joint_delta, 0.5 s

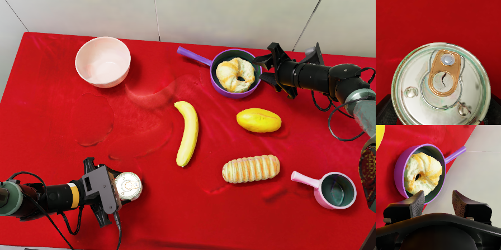R joints 1 126 -85 70 40 -15, 525 -173 121, 48 62 -62, 38 49 79, 45. L joints -2 103 -12 67 -42 -5, 203 162 49, 25 -59 -77, -91 -40 1, 66. Camera 73 -12 863, 35 2 -93, 7 -100 0

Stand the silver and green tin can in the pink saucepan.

R500475484448525561501 L499437496560511418494
